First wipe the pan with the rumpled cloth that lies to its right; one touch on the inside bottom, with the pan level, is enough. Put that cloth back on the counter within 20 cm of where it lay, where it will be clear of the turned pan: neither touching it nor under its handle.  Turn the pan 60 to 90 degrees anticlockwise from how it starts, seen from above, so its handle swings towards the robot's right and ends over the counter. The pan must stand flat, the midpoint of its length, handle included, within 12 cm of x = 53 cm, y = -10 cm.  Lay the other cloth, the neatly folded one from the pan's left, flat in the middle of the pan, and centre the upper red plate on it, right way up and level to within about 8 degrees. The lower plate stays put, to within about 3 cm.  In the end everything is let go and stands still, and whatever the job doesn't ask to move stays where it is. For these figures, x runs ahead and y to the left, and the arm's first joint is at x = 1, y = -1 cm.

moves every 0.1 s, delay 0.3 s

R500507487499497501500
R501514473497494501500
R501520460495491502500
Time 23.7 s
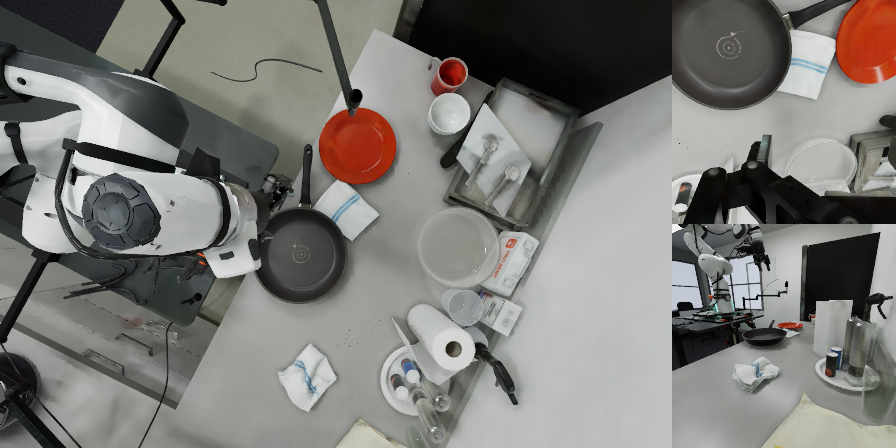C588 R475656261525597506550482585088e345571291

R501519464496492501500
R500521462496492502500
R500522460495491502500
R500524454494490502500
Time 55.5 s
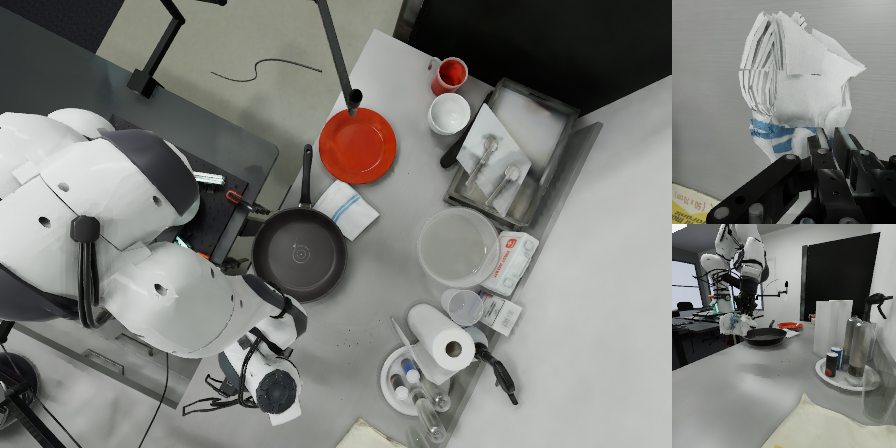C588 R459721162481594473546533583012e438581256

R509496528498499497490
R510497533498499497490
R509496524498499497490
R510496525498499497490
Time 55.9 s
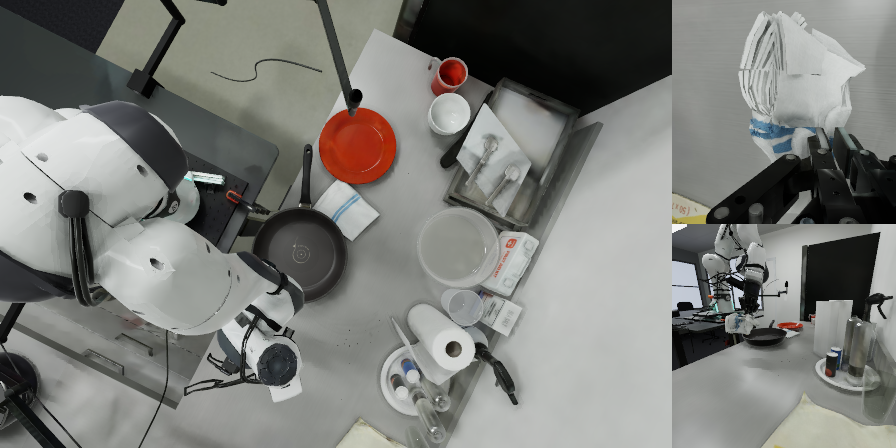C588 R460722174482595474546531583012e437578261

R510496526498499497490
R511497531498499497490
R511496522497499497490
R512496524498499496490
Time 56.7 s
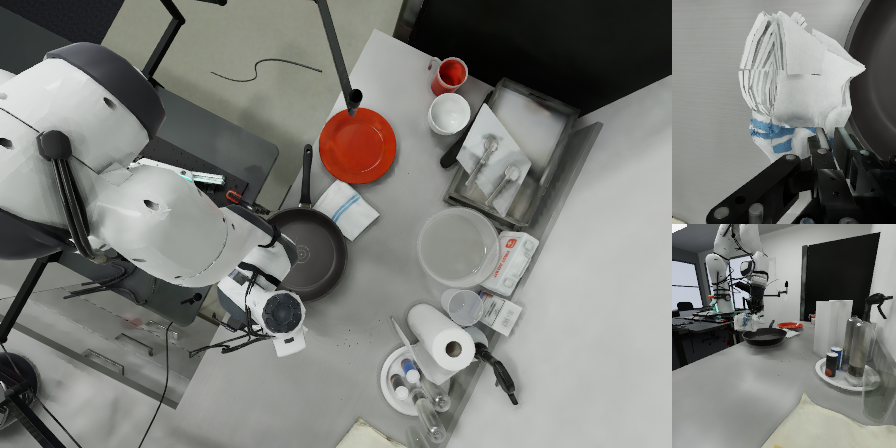C588 R461725197482595476546530584012e434575272

R514498526498500496490
R515498531498500495490
R515497522498500495490
R515502523499499495490
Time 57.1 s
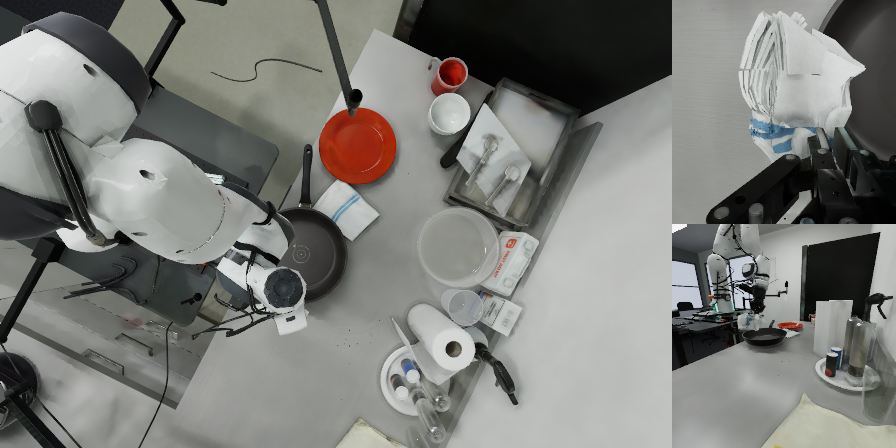C588 R462727209482596477546529584012e432573277

R516507524499500495490
R517513529500500495490
R517510521499501495490
R517519516499501495490
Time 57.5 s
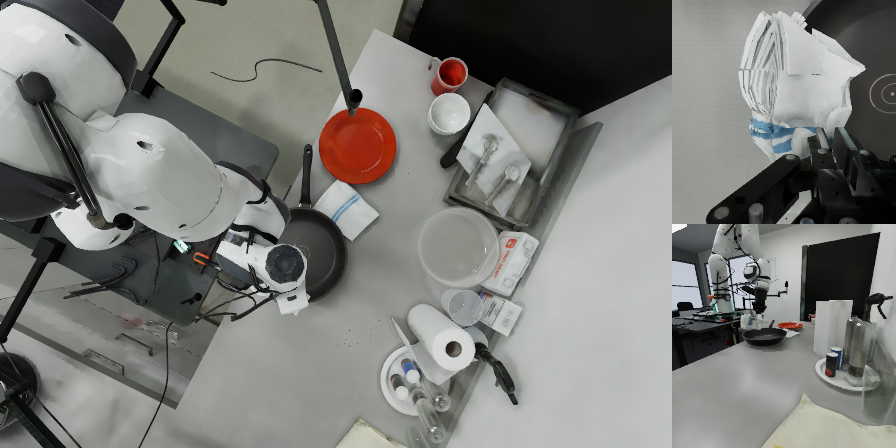C588 R463728219483596478545528585012e431572281

R517528511498501496490
R515531506498501497490
R514539499497501497490
R516545493497501497490
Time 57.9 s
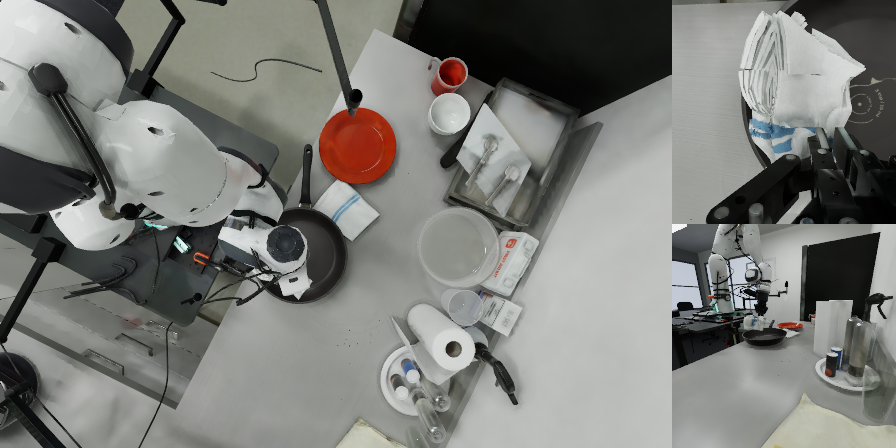C588 R465733230485597479545525586012e433574283

R517544490497501497490
R518549489497502498490
R519552491498502498490
R519549493498501498490
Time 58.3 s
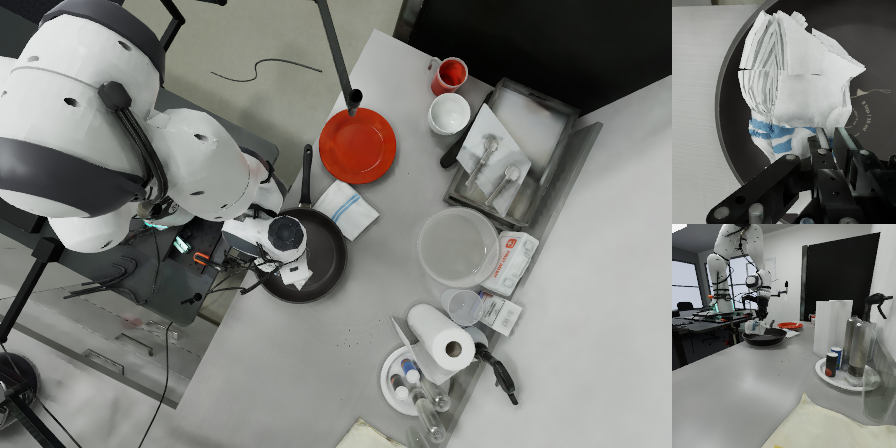C588 R464742234486597479545525586012e440580282

R522544500498501498490
R525538506498501497490
R523528506499501497490
R523522509499501497490
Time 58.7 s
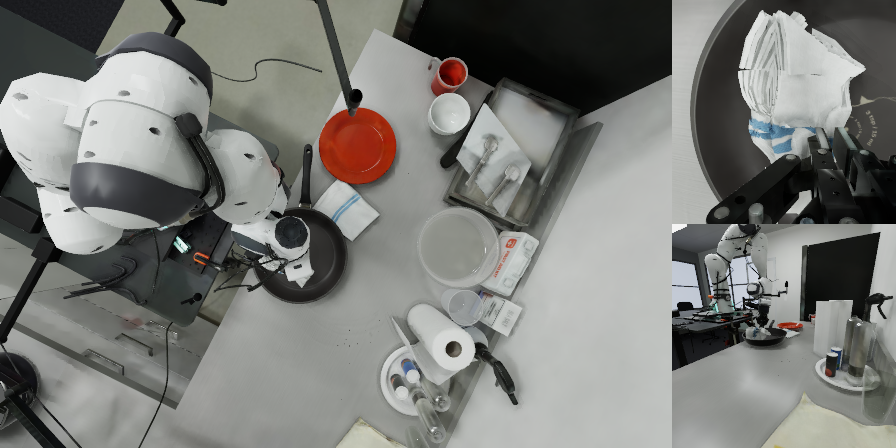C588 R465755234485596478545527585012e450590280

R521518510499502498490
R521515510499502498490
R519513508
R500500500500500500490
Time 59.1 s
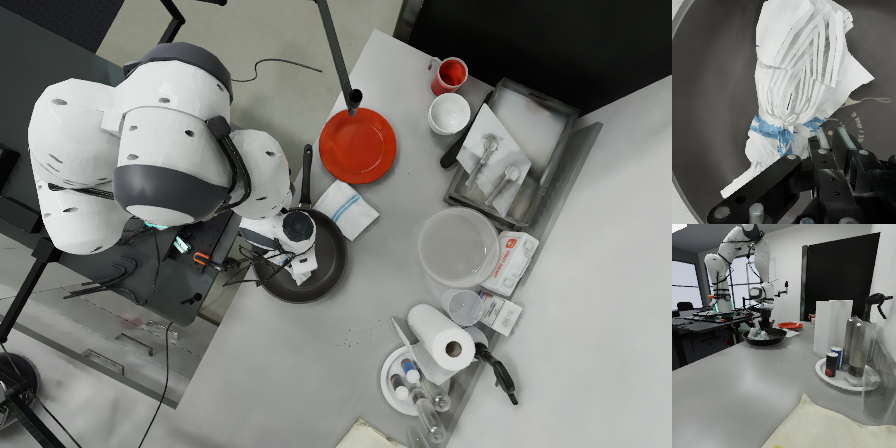C588 R468760237485596478545526585011e454595282

R500500500
hold
R504499499
R510502501
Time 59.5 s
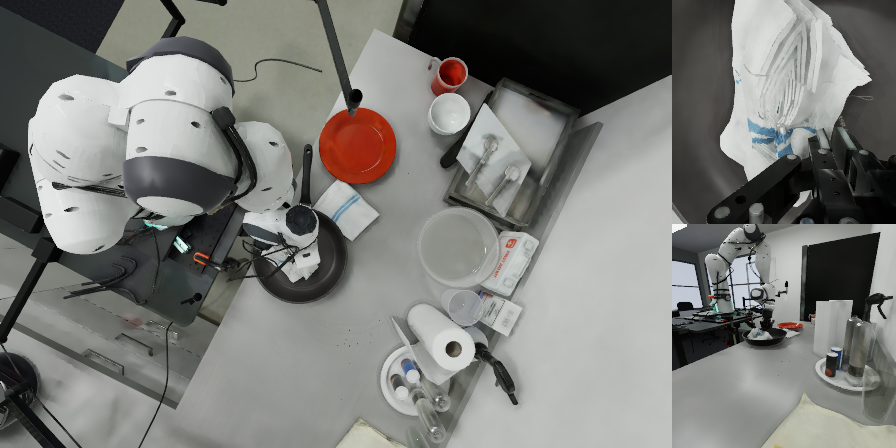C588 R469761240486596477545527585011e454597284

R515504504500501498490
R518506505
R520508506
R521509505
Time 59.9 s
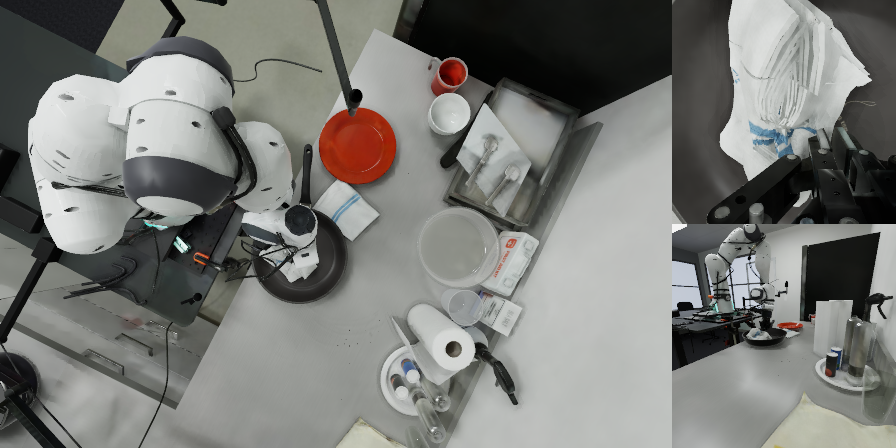C588 R469761240485596477545527585011e454597284

R520510505
R520512504500502498490
R519513503500502498490
R518513502500502498490
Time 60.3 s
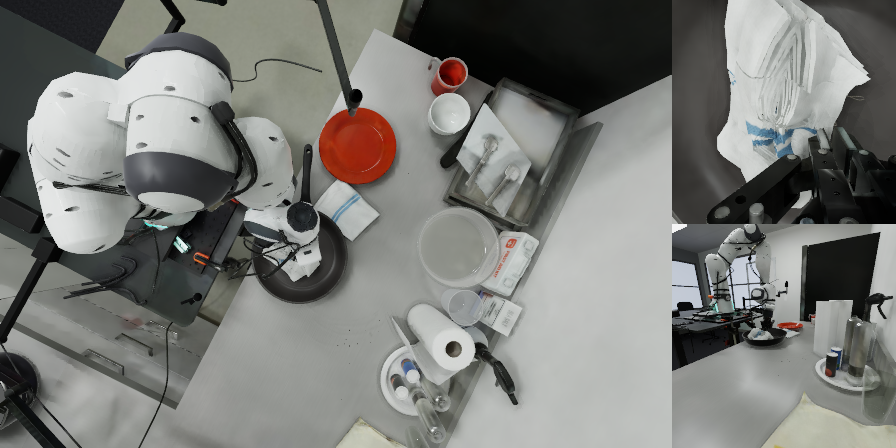C588 R471761242486596477545526586011e454597285

R515512501
R514511500
R513510500
R512510500
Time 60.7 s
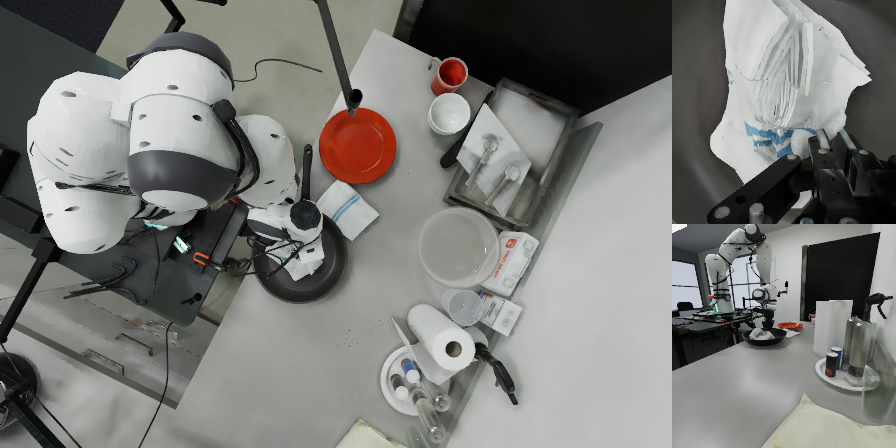C588 R473762243487597478545526586011e455597285

R512509500
R512509500
R510509499
R507507499
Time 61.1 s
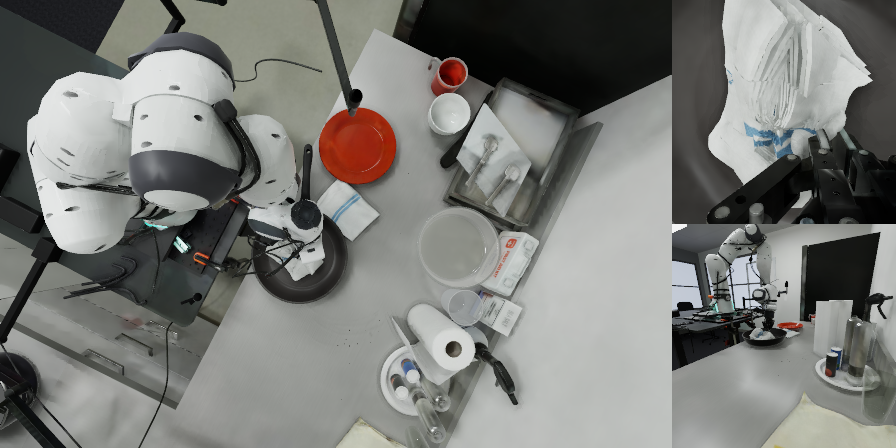C588 R474762243487597478545526585011e455598285

R504505499
R502503499
R501502499
hold
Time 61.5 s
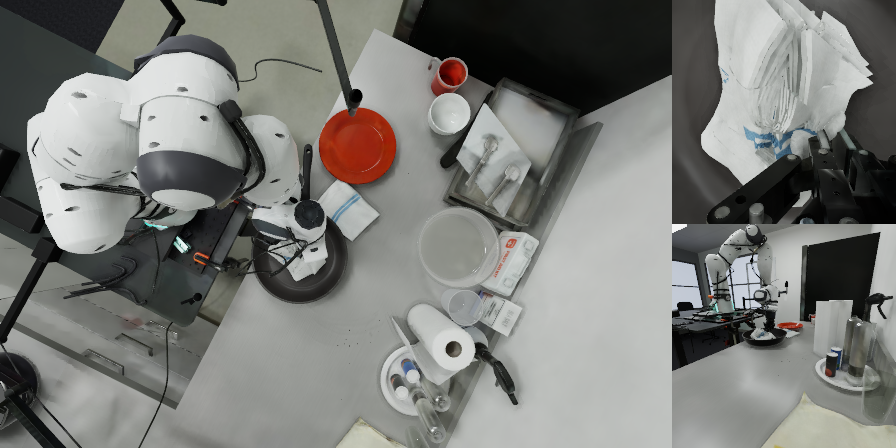C588 R476764243488597477546526585011e456599286

hold
hold
hold
hold
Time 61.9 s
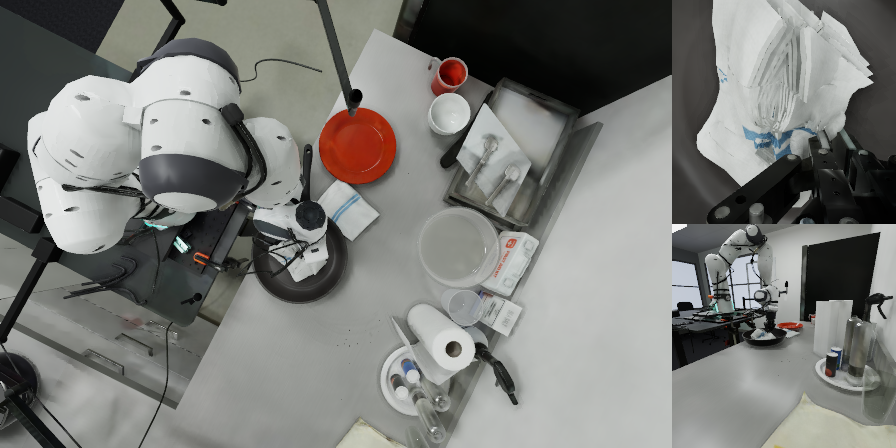C588 R476764243488597478547525584011e456600285

hold
hold
hold
hold
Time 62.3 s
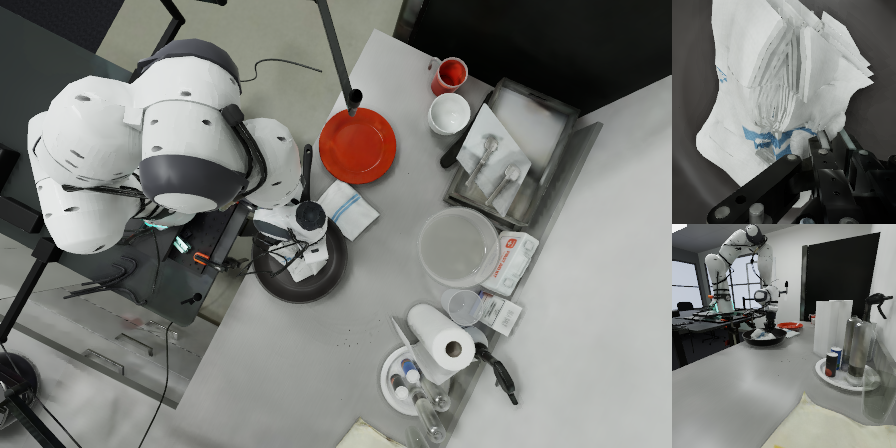C588 R476764243488597478547525584011e456600285

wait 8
R498477498499500501490
R497454496
R495431494498500501490
R492413496498500501490
R488428503
R483427506501499501490
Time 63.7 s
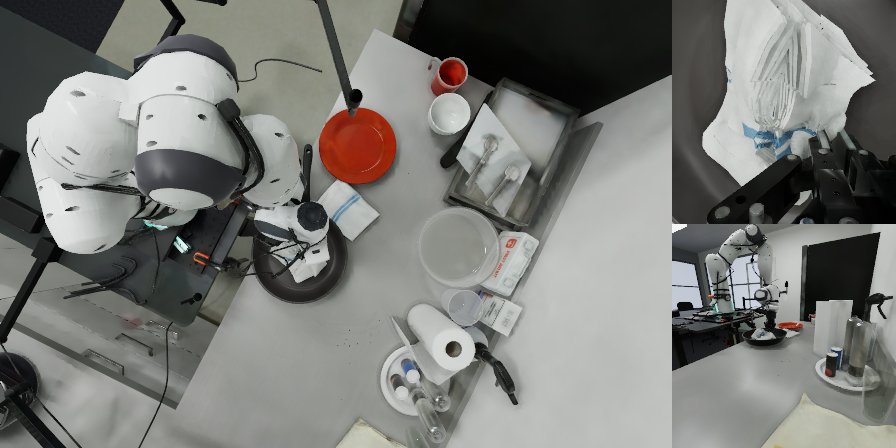C588 R478759240487596475547528584011e453596288

R479426504
R477424488501500502490
R476426481
R475447475504502501490
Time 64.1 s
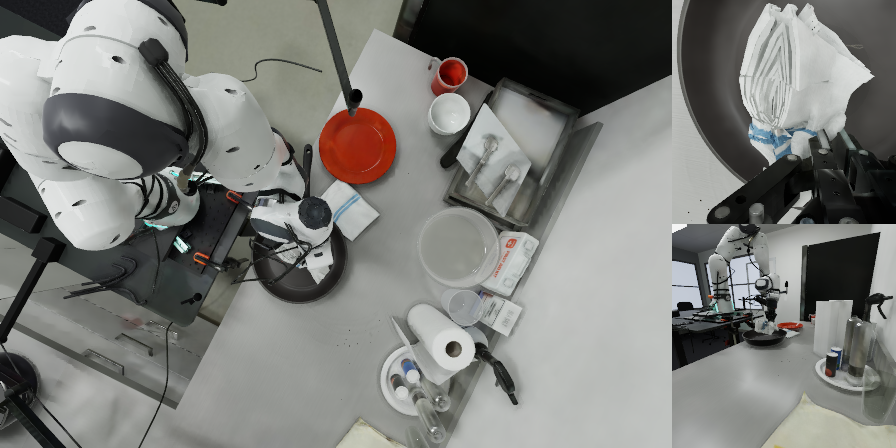C588 R479739237486595471546532583011e440582293

R475468473505502500490
R477484470505501500490
R481492480504500501490
R485496477504499501490
